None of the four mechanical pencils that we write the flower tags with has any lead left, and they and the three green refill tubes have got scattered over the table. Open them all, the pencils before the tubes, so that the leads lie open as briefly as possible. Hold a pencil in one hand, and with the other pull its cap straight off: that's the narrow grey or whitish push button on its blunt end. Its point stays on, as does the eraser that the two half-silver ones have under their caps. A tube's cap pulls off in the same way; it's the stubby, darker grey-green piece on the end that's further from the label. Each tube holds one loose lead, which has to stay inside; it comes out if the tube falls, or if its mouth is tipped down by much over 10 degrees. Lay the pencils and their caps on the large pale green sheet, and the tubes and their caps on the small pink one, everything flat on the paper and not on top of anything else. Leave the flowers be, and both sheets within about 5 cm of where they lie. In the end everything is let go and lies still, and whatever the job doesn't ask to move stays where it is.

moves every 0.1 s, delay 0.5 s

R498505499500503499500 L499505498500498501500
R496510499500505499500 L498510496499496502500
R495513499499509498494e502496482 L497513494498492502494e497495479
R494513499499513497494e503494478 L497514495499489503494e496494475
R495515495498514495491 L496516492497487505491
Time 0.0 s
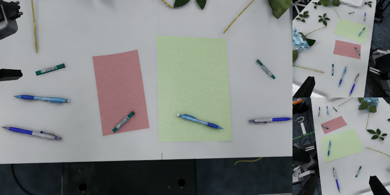C576 R621634288433573509523508597088e658604221 L463630290566573518533492406088e431604218

R495514496498515496494 L497514493497486505494
R494513497498516496491 L497513494498487504491
R494513498498516496494 L498513493497487504494
R493513497498515497491 L498513493497486504491
R494513497497515497494 L497513494497487504494
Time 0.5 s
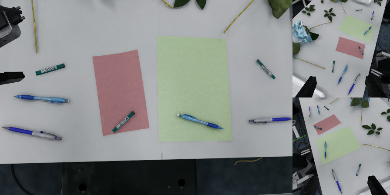C576 R619639288438576519538508592081e658604215 L462635289560576525546492412081e430603211

R493513497497515497492 L497514494497487504492
R493513498497515497494 L498514494496487504494
R493513497497515497491 L499514493496487503491
R492513497497515498494 L499513493496487503494
R492513497497515498492 L499514493496487503492
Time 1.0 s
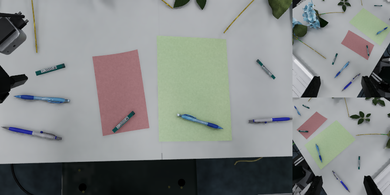C576 R617646288452582532564508577068e654607206 L460642286546582534567493427068e433605202

R492513498496515498494 L499514494496487503494
R492512498496515498491 L499514493495487502491
R492512498497515499494 L499513493495487502494
R491512498497515499492 L499514493495487502492
R491513498496515499494 L499514493495487502494
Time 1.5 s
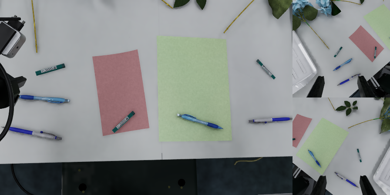C576 R615652287467586539584507554055e650612202 L458649284531587539584494446055e436607196

R491512499496515499491 L499514493495487501491
R492512498496515500494 L500513495495487501494
R491512499496515500492 L500513495495487501492
R491513499495515500494 L500512495496488501494
R491513499495515500492e492507510 L499513495495487500491
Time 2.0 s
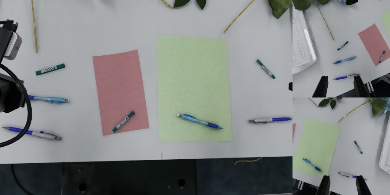C576 R612659285483590540596506527042e643618203 L456656281517591537595494470042e440610194

R492513498496515501494e494505509 L500513495495487500494
R494513498496514500494 L499513495495487500494
R494513498495515500500 L499514495495487500500
R492513499495515501500 L499514495495487500500
R492513499496516502500 L500513495495487499500
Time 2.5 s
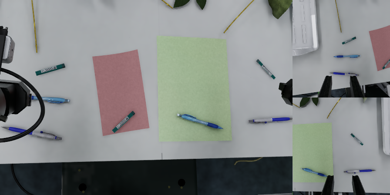C576 R609666284495593536600506497029e635625206 L455662278507595532600495495029e443614194

R492513498496516502500e492505509 L499513495495487499500e499501505
R492513497495515502500e494503510 L498514495495486499500e497499506
R495513498495514501500 L497514495494487499500
R494513499496516502500 L498513495494487498500
R493513498496516502500 L499513495495487498500
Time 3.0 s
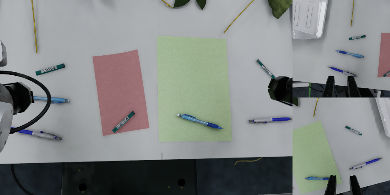C576 R607672283504596528595505469022e629629210 L454669275500597524598496520022e447618196

R493513498496515502500e495502508 L499513495495487498500
R493513499496515503500e500501509 L499514495495487498500e497499504
R495512499496515503500 L499513495496487498500e495497504
R494512499497516503500 L497513494495487498500
R493513498497516503500 L498513494495487497500
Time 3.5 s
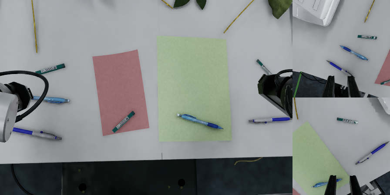C576 R604679282508598519582504443022e623632213 L452676272497599514590496544022e448620199

R493513498497516503500e502500506 L498513495496487496500
R494513499497516504500e507498507 L498513495496486496500e499500503
R497512500498514503500 L498513496496486497500e497499503
R495513499498515503500 L497513495496487497500
R493513499498515504500e501500503 L498513495497487496500
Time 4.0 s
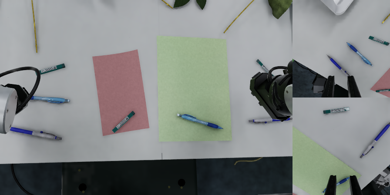C576 R601685281508599510562503422022e619633216 L451682269499600505576497565022e448621201

R494513498498515504500e506498503 L498512496497487496500
R499507499499508502500 L499508498498492497500
R497507499499508502500 L500507498498493497500e496497501
R497509499499511503500e505499502 L499508498498491497500e495497501
R496509499499510503500e509498502 L497508496498492498500
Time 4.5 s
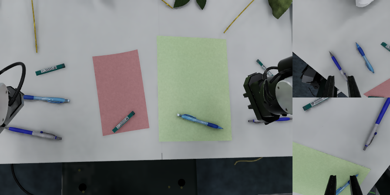C576 R597692280503600504537502407022e617633217 L450689266505600499558498582022e449622202

R499508499499508502500 L499508497499492498500
R497507500499508502500 L499507497499492497500
R497507499499508502500 L499507497498493497500
R497506499500508502500e507498500 L499506498499493498500
R498505499500507502500e511497501 L500505499499494498500
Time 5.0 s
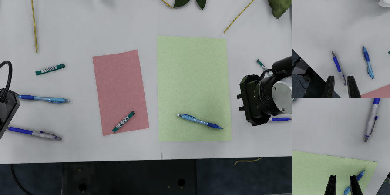C576 R595696279497600501518502402022e618633217 L450694264510599496543499590022e450622203

R501505498499504501500 L499505498499495498500e497498500
R499505499500504501500 L499505499499496498500e497498500
R498505500500505501500 L499504497499497499500
R499505499500505501500 L500504498500496499500
R499504500500504501500e507498501 L500504499500496499500
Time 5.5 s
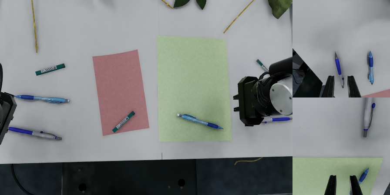C576 R593700279494600501503501400022e619633217 L449697263515599496532499595022e451623203

R499503500500503501500e509497503 L499503497499497499500
R501502500 L499502498
R500502500500501500500 L499502499
R499503500 L500503499500499499500
R499503500500501500500 L500503499
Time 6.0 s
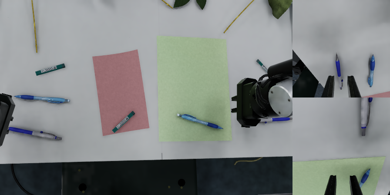C576 R592702278492600501496501400022e620633217 L449699263517598496525499597022e451623203

R498503500500502501500 L500503499500498499500
R498503500 L500502499
R499503499e504499502 L500502499
R499502500e505498502 L499503499
R500502500500501500500 L499503498499498500500
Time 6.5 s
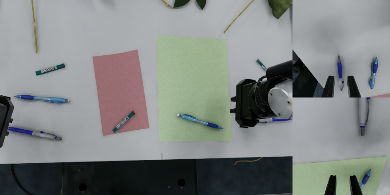C576 R592703278491600501493500400022e622632217 L449700262519598496523500597022e451623203

R499503500 L500503499
R499503500 L500502499
R499502499
hold
hold
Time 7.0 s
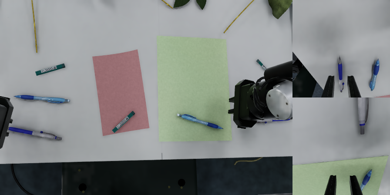C576 R592704278490600501492500400022e623632217 L448702261519598496521500598022e452623203

hold
L501506500500499499500
L503511499
L504513500
L504514500
L502512501
L501510501
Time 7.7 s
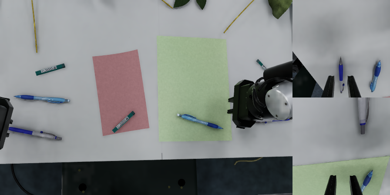C576 R591705278490600501491500400022e623632217 L448703261519598496520500598022e452624203

L501508501
L501506501
L501504501
L501502501
L501501501500500500486
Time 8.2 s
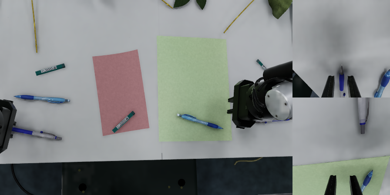C576 R591705278490600501491500400022e622632217 L449709261520598496519500598022e454625204

L501500501500500500486
L501500501500500500493
hold
hold
hold
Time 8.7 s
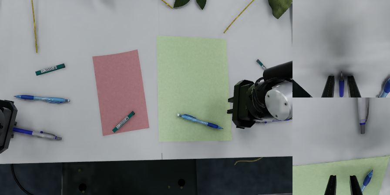C576 R591705278490600501491500400022e622632217 L449711261520598496519500598018e454625205

L503492500
L505483501
L519476503
L531473505
L542472507
L543471506
L542471507
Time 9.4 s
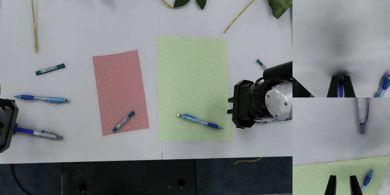C576 R591705278490600501491500400022e622632217 L451709261520598496519500598009e455626205

L540472508501500500500
L531479507
L522485505e492497506
L510493502e488495504
L501498501
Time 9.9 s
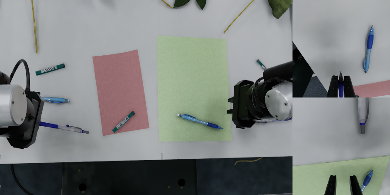C576 R591705278490600501491500400022e622632217 L468695264520598496518501598009e458627203

hold
hold
hold
L504501501
L510503502
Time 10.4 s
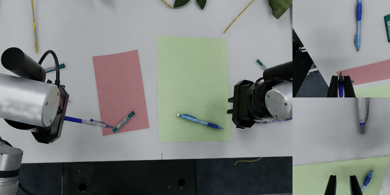C576 R591705278490600501491500400022e622632217 L479687267520598496518500598009e458628205

L514503502
L514503502e494498505
L514503503500499500500e491496506
L512504502
L512504502
L513504502
L514503503e498500506
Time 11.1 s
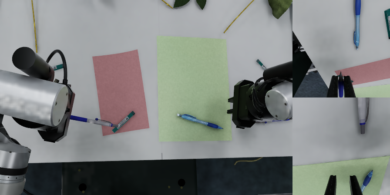C576 R591705278490600501491500400022e622632217 L483688268520598497518500598009e459628206

L515503503e497499507
Re505498502 L513504502500500500500
Re505498502 L513504502
L514503502
L514503503
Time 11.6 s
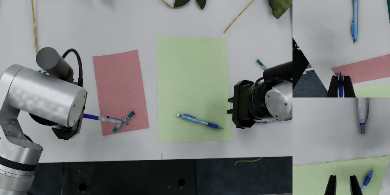C576 R591705278490600501491500400022e623632217 L490690269520598497517500599009e459629209

L514504502500499500500e500500507
L514504502e499500508
L512503502
L512503503
L514503502
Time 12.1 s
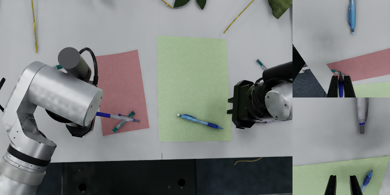C576 R591705278490600501491500400022e623631218 L497691271520598497516500599009e460629212

L514504502
L514504502500499499500
L514503503
L514503502e503501508
L515503503e503501509
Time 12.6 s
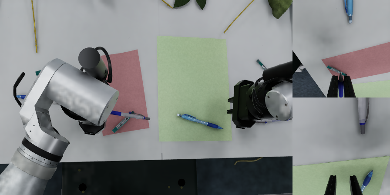C576 R591705278490600501491500400022e624631218 L503693272520598497516500599009e462630215

L513504502
L513504503500499500500
L514503502
L515503502
L515503502
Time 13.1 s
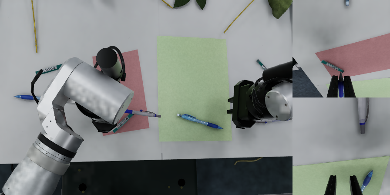C576 R591705278490600501491500400022e624631218 L510695273520598498514500599009e466632218

L514504503e503500510
L514503503e501499511
L512503503500500501500
L513504502
L514504502
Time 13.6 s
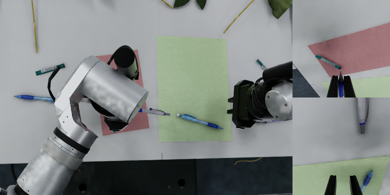C576 R591705278490600501491500400022e624631218 L517697274520598498514500599009e470633221

L514503502
L514503503500499500500e503499510
L515503503e502499511
L512503503
L513503502
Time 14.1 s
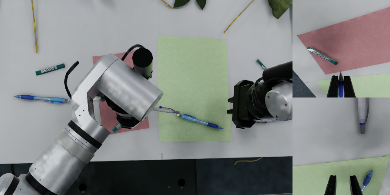C576 R591705278490600501491500400022e624631218 L523699276520598498513500599009e472633225

L514503502
L515504502500499499500
L514504503e503498512
L514503502e502497515
L512503503
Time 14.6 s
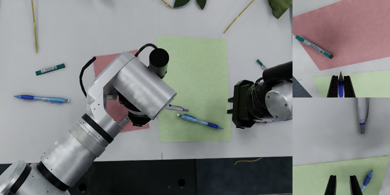C576 R591705278490600501491500400022e624631218 L530700277520598498512500599009e475633229

L513503502
L514503502
L514503503e506497513
L513503503e504496515
L507502502
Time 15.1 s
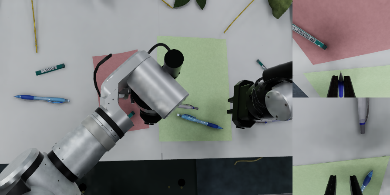C576 R591705278490600501491500400022e624631218 L537702279521598498511500599009e479633234

L506502501
L509503501
L509502502e503496512
L509502502e501495513
L506502503
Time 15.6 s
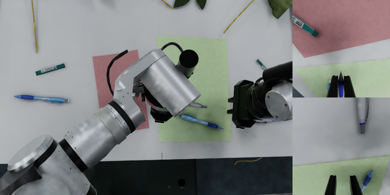C576 R591705278490600501491500400022e624631218 L543703280521598498511500599009e482632238

L506502501
L507502500
R498500501 L506503501e501496510
R496501501 L505503501e500495511
R495501500 L502503502
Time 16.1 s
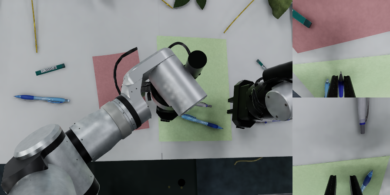C576 R591705278490600501491500400022e624631218 L547705281521598498511500599009e484630242

R495501500 L502502501
R496501500 L504502500
R496501500 L504502500
R497501500 L503501500e499495510
R497501501 L502501501e498494511
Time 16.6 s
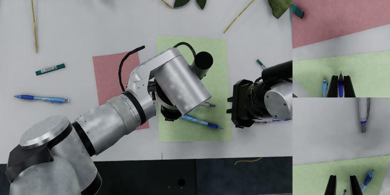C576 R591705278490600501491500400022e623632218 L550706281521598498511500599009e485629245

R497501501 L500502502
R496501500 L501503501
R496501500 L502502500
R496501500e503499503 L502501500
R497501501e503499503 L503502500e500496508
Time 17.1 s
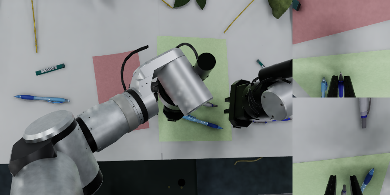C576 R589705278490600501491500400022e622632219 L552707281521598498511500599009e486628247

R499501500 L503502500e500495509
R498500500 L500502502
R497500500 L500502501
R497501500 L502502500
R497501500 L503501499
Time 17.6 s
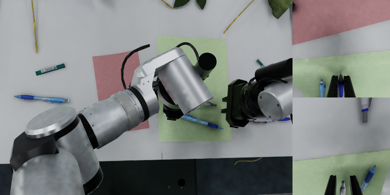C576 R587706278490599501490500400022e622632219 L553708282521598498511500599009e487627249

R498501500 Le500497506
Le499497506
L498501502
L499501501
hold
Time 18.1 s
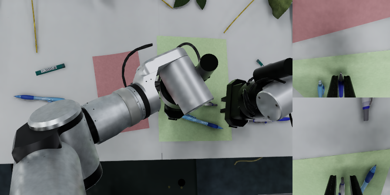C576 R587706279490600501491500400022e622632220 L553709282520598498511500599009e487626251

hold
hold
hold
R498502500500501500500
R496505500
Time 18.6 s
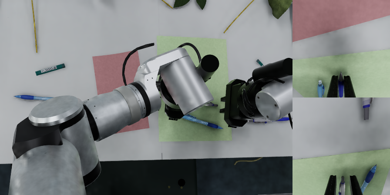C576 R586706279490600501491500400022e622632220 L553709282520598498511500599009e487625252

R495507501
R495508501
R496507501
R498506500 Le498496507
R499503500 Le498495508
R499502500 L498500501
R499501500500500500483e505498504
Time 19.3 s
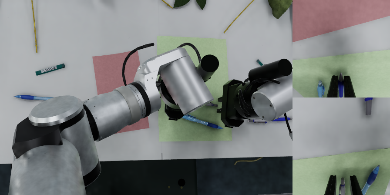C576 R585708279490600501490500401022e621632220 L553709282520598498511500599009e487625252

R500500500500500500483e506498503
R502500500500500500492
hold
hold
hold
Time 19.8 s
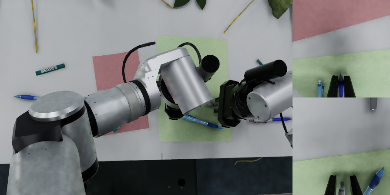C576 R584710279490599501489500401018e620633221 L553709282520598498511499599009e486624254

R502500500500500500506
R503500500
R504500500
R504500500
R504500500
